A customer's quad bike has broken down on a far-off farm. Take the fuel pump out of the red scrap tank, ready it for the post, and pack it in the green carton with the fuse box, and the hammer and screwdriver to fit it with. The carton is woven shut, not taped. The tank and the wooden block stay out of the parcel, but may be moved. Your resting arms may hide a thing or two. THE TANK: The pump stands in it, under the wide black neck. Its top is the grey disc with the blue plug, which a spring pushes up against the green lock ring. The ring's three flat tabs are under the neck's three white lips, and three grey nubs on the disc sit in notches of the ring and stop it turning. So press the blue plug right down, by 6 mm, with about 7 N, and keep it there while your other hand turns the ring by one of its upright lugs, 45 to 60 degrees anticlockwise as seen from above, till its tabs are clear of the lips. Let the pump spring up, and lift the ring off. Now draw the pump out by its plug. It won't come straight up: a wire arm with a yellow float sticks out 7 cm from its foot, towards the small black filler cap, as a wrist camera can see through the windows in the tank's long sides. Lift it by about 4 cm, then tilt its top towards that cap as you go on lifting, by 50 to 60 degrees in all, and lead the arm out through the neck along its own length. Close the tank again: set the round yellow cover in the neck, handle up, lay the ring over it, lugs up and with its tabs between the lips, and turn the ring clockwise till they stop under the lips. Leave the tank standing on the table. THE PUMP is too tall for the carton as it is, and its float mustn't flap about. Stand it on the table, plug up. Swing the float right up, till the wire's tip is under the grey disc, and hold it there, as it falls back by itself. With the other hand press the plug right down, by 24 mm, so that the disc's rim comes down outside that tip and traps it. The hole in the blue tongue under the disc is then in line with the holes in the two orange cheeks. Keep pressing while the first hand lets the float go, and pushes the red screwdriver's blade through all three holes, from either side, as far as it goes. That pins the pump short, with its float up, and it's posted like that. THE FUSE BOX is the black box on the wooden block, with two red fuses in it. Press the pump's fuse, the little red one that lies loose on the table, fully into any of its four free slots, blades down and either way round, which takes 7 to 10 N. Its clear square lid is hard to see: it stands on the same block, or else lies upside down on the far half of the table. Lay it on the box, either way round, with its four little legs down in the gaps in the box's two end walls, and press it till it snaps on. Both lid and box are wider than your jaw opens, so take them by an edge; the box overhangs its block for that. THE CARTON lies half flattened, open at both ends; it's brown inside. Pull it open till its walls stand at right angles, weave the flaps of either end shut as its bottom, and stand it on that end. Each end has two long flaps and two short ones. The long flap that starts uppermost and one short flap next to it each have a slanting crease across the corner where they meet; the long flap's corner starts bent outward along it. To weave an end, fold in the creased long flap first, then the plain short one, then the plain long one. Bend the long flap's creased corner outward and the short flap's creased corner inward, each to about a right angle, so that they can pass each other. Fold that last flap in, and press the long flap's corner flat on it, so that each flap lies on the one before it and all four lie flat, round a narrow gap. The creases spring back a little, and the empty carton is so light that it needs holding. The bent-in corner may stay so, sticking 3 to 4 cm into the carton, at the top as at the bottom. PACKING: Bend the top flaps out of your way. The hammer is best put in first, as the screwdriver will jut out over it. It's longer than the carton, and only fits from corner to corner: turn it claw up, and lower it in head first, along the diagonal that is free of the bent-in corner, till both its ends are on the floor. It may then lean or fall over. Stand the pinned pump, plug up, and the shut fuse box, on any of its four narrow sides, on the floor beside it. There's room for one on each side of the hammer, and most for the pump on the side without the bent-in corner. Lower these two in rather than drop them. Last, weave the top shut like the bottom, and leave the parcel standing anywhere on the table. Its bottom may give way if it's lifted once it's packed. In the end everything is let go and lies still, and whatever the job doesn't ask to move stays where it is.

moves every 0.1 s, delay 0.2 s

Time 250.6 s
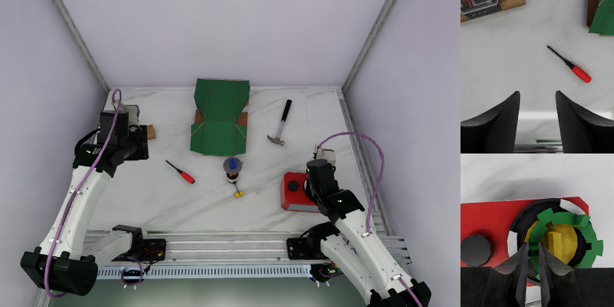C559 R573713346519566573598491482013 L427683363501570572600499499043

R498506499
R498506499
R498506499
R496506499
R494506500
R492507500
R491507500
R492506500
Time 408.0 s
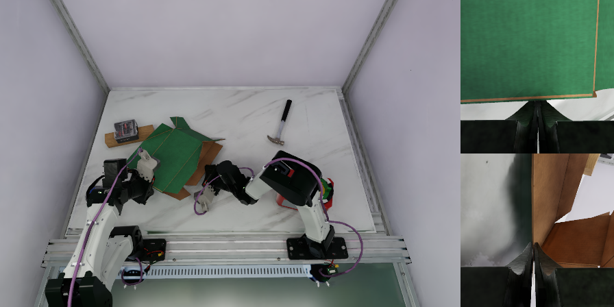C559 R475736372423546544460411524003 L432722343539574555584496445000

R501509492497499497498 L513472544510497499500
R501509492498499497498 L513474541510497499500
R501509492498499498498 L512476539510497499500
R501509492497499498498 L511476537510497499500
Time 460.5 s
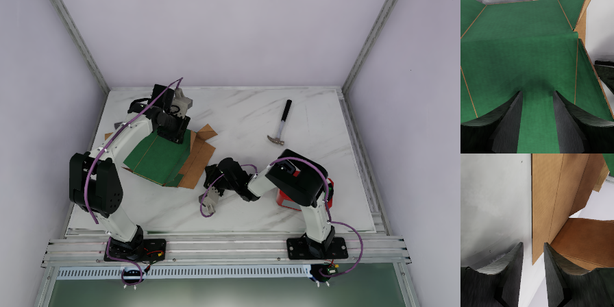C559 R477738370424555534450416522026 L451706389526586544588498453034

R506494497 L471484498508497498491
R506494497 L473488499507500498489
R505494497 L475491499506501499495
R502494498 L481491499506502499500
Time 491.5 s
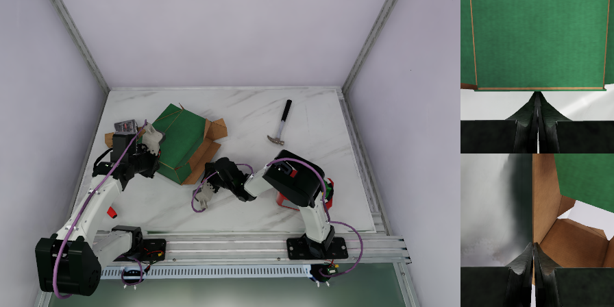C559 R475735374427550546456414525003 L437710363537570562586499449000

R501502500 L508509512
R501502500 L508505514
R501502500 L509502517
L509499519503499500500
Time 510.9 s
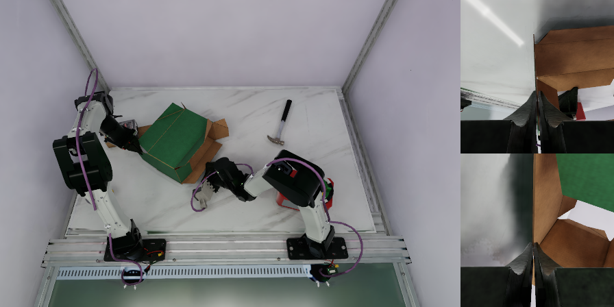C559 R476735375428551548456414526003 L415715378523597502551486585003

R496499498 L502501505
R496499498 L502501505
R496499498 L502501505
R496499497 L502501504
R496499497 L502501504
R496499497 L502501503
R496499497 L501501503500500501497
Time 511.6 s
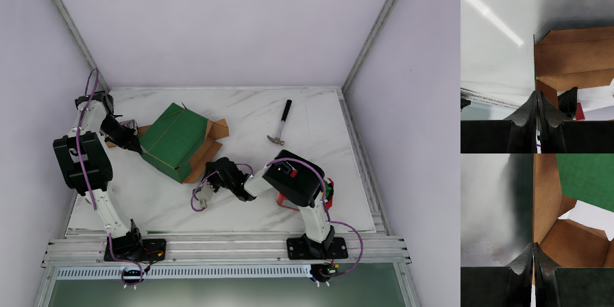C559 R476735375428551548456414526003 L415715378523597502551486585003

R496499497 L501501502497500502497
R496499497 L500501501495500503497
R496499497 L499501499494500504497
R496499497499497501498 L498501496493500505497
R496499497499497501498 L497501494492501505497
R495499497499497501498 L496501493491501506497
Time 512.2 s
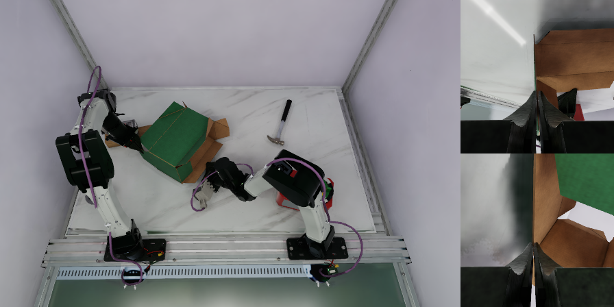C559 R476735375428551548456414526003 L416715379521598499551490586003

R495499497499497501498 L494501491491501506497
R495499497499497501498 L494501489492502505497
R496499497499497501498 L494501488494502504497
R495499497499497501498 L493501489495502504497
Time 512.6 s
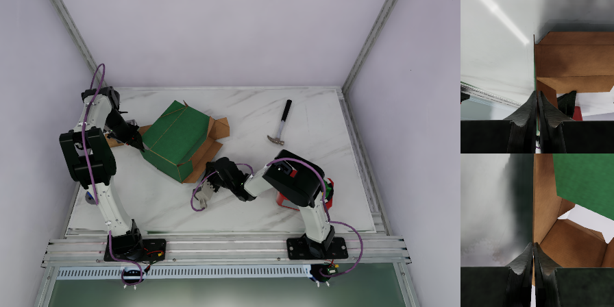C559 R476735375428551548456414526003 L416715380518598494550496586003

R496499497499497501498 L493501489495502504497
R496499497499497501498 L493501489495502504497
R496499497499497501498 L493501489496502504497
R496499497499497501498 L493501489496502503497
R495499497499497501498 L492502489496502503497
R496499497499497501498 L493502489496502503497
R496499497499497501498 L493502489496502503497
R496499497499497501498 L493501489496502503497
R496499497499497501498 L493502489496502503497
R496499497499497501498 L493502489496502503497
R496499497499497501498 L493502489496502503497
R495499497499497501498 L493502489496502503497
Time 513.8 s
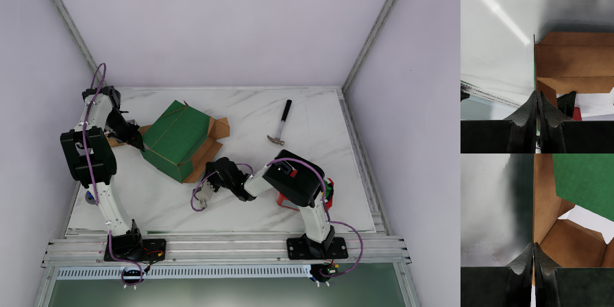C559 R476735375428551548456414526003 L416715380517598493550497587002

R495499497499497501498 L493501489496502503497
R496499497499497501498 L493501489496502503497
R496499497499497501498 L494501490496502503497
R496499497499497501498 L494501490496502503497
R496499497499497501498 L494501490496502503497
R496499497499497501498 L494501490496502503497
R496499497499497501498 L494501490496502503497
R496499497499497501498 L494501490496502503497
R496499497499497501498 L494501490496502502497
R496499497 L495501491496502502497
R496499497 L495501492497502502497
R496499497 L495501492497502502497
R496499497 L496501493497502502514
R496499497 L497501495498501501505
R496499497 L498501497499501501508
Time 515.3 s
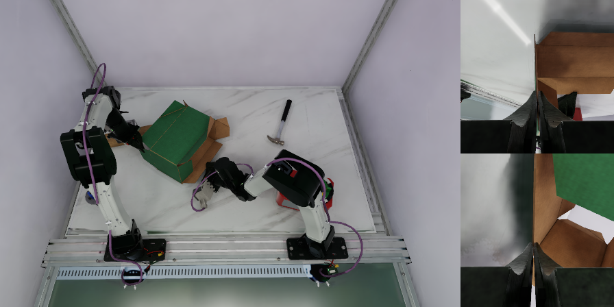C559 R476735375428551548456414526003 L416715380517598493550498587003

R496499497 L502500502
R497499498 L504500504501499498510
R497499498 L506499506502498497507
R497499498 L502491509503498496505
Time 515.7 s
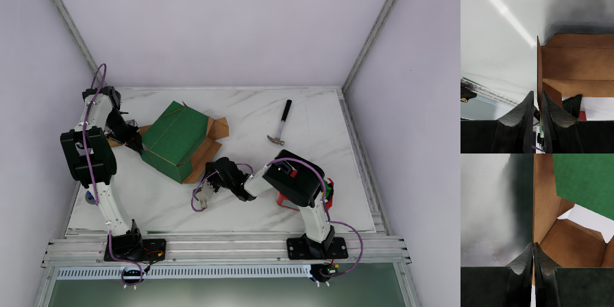C559 R476735375428551547456414525003 L415715378514599490551501586011

R497499498 L499483512503498496500
R497499498 L494473515506499494500
R497499498 L491468514509500493500
R497499498 L495464512513505491500
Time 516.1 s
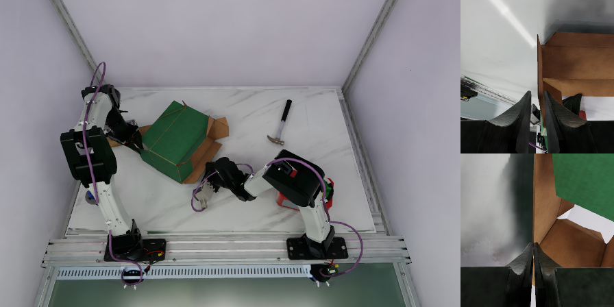C559 R476735375428551547456414525003 L414713380513599491552501586016

R497499498 L500462511517510490500
R497499498 L519460513522524493505
R497499498 L535458515526534497505
R497499498 L546458517530542501521
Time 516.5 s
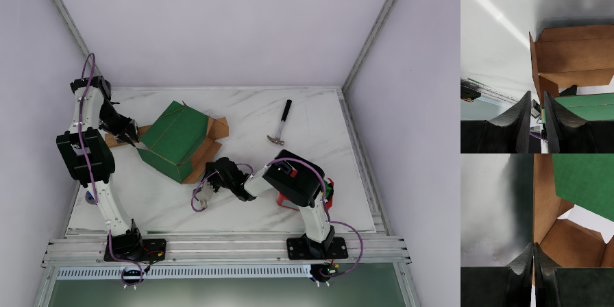C559 R476735375428551547456414525003 L411705383516599498557492582017

R497499498 L554459520533547503518
R497499498 L552467522534548504530
R497499498 L547474524535546505518
R497499499 L545483525534546505527
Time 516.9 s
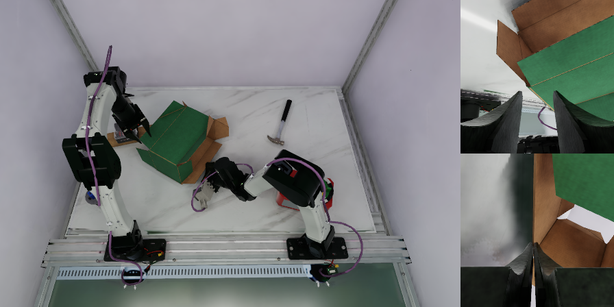C559 R476735375428551547456414525003 L425697384516598510584481550040

R498499499 L545489525534546506515
R498499499 L545493528535545506510
R498499499 L545495530536544506500
R498499499 L544498531537541505500
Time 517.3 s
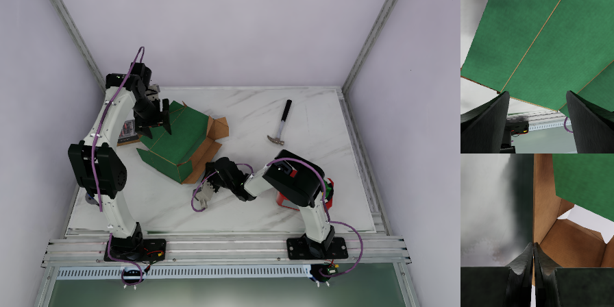C559 R476735375428551547456414525003 L440695387519595525598480502069

R498499499 L544500533537540504500
R498499499 L531495531530528501500
R498499499 L520487530524517498500
R498499499 L510480527518508496500
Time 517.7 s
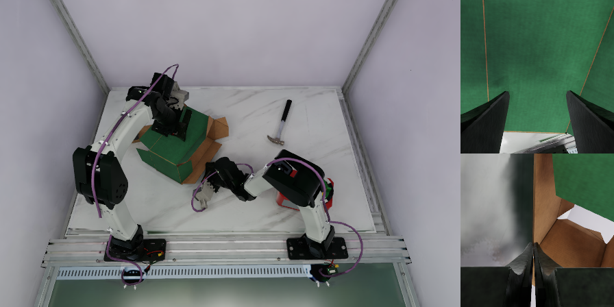C559 R476735375427551546456414525003 L453701388524590536591492458069

R498499499 L506481521514503495500
R498499499 L505483515511502494500
R498499499 L505483513510501494500
R498499499 L505484512510501494500
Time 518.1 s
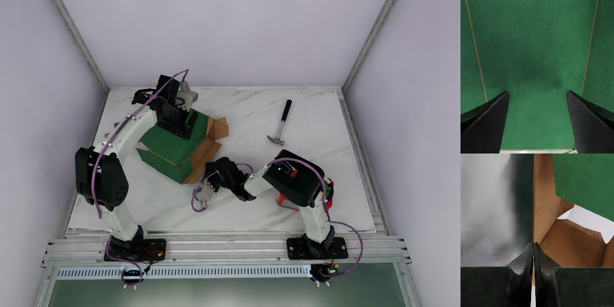C559 R476735375427551546456414525003 L456701392527587542586498448069

R498499499 L505484511509501494500
R498499499 L505484511509501494500
R498499499 L505484511509500494500
R498499499 L505484511509500494500
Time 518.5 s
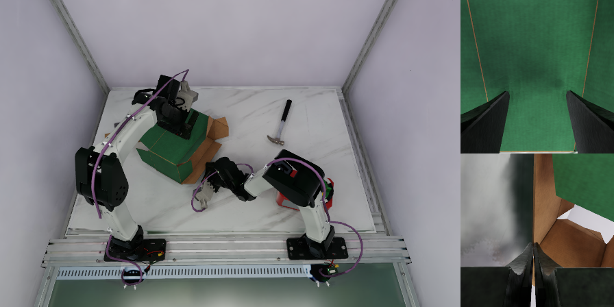C559 R476735375427551546456414525003 L456701392527586542585499448069

R498499499 L505484511509500494500
R498499499 L505484510509500494500
R498499499 L505484510508500494500
R498499499 L505484510508500494500
R498499499 L504487510507500495500
R498499499 L504488510506500495500
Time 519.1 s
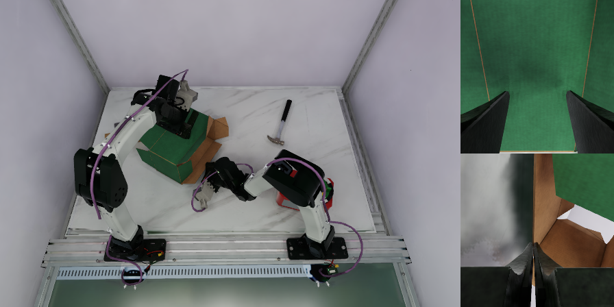C559 R476735375427551546456414525003 L456700393527586544585500448069

R498499499 L504488509506500495500
R498499499 L504488509506500495500
R498499499 L504488509506500495500
R498499499 L504488509506500495500
R498499499 L504488509506500495500
R498499499 L504489508506500495500
R498499499 L504491506504500496500
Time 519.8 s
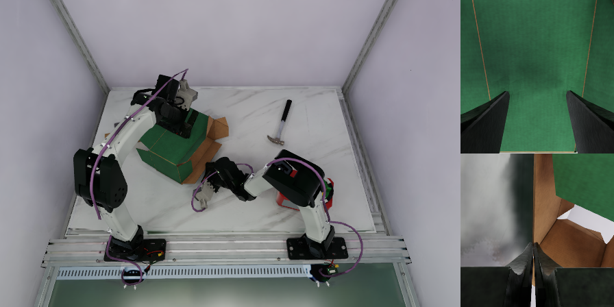C559 R476735375427551546456414525003 L456699393528585545585500448069

R498499499 L503496503502501497500
R498499499 L503500501
R498499499 L503501500
R498499499 L502501500
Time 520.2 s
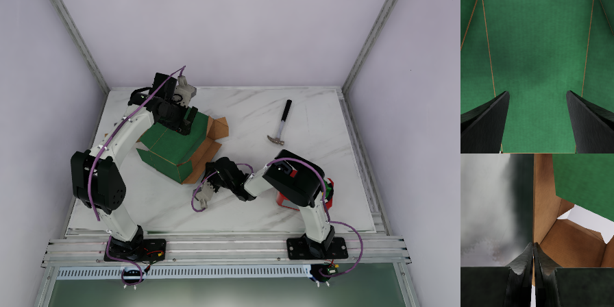C559 R476735375427551546456414525003 L456696395530582549585500448069

R498499499 L502511502
R498499499 L502520504
R498499499 L502526504499500499500
R498499499 L502526505
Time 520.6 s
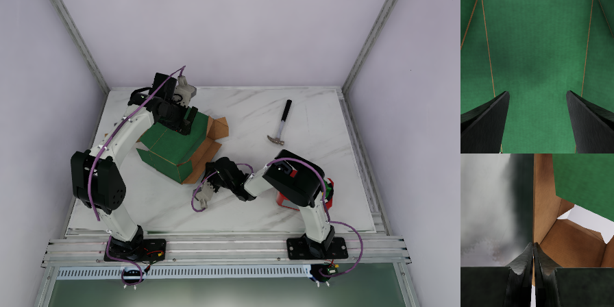C559 R476735375427551546456414525003 L456697395530581549585500448069

R498499499 L503522505
R498499499 L503521505
R498499499 L501519501
R498499499 L498519496
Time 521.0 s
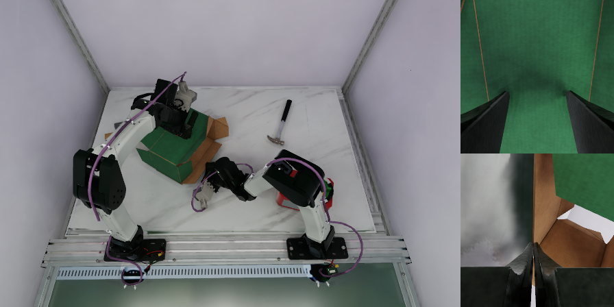C559 R476735375427551546456414525003 L456702396531581550585500448069

R498499499 L494521490497499501500
R498499499 L492522486495499502500
R498499499 L491524483492499503500
R498499499 L490527481489499504500
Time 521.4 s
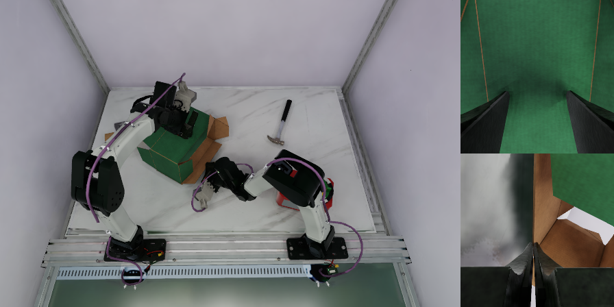C559 R476735375427551546456414525003 L457702397533577554585500448069

R498499499 L489530478486499505500
R498499499 L488532475484499506500
R498499499 L489532475484499506500
R498499499 L488534473483499507500
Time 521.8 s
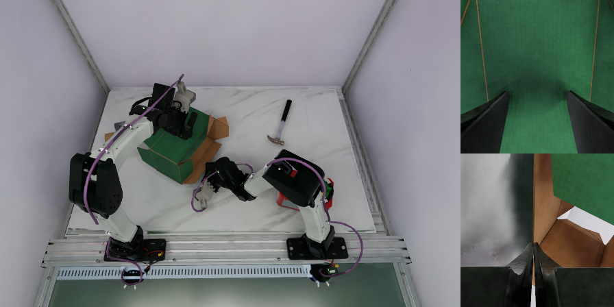C559 R476735375427551546456414525003 L457702396534576555585500447069

R498499499 L487536471481499507500
R498499499 L487537470480499508500
R498499499 L486538467479499508500
R498499499 L486540466478499509500
R498499499 L485541465477499509500
R498499499 L485541465477499509500
R498499499 L485541465477499509500
R498499499 L486541466478499509500
R498499499 L486540467478499509500
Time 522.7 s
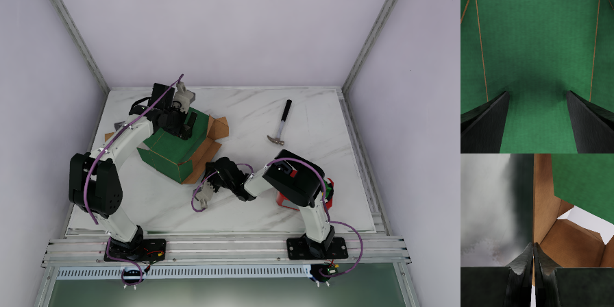C559 R476735375427551546456414525003 L456702396534577555585499447069

R498499499 L486541467478499509500
R498499499 L486541467478499509500
R498499499 L486540467479499509500
R498499499 L487540467479499509500
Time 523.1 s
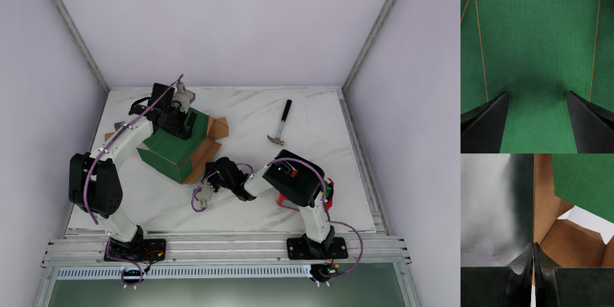C559 R476735375427551546456414525003 L456702396534577554585499448069

R498499499 L485541466479499509500
R498499499 L484541464479499509500
R498499499 L483541462479499509500
R498499499 L483541460478499509500
R498499499 L482541459479499509500
R498499499 L482541460479499508500
R498499499 L482541460479499508500
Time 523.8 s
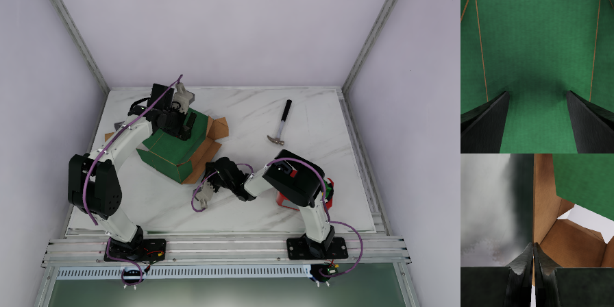C559 R476735375427551546456414525003 L456702395534577554585499448069

R498499499 L483541461479500508500
R498499499 L485540464480500508500
R498499499 L486540466480500508500
R498499499 L487540467480500508500
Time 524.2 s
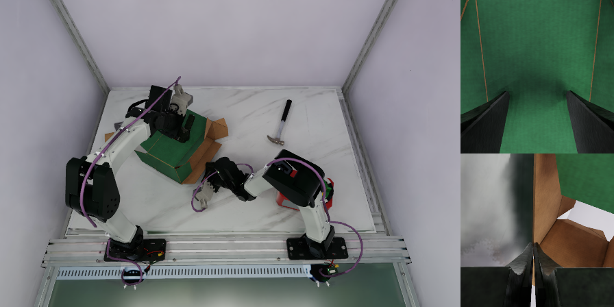C559 R476735375427551546456414525003 L454702393533578553586499448069

R498499499 L487540468480500508500
R498499499 L487540468480500508500
R498499499 L487540468480500508500
R498499499 L487540468480500508500
R498499499 L487540468480500508500
R498500499500499501514 L487540468480500508500
R498501498500499501505 L487540468480500508500
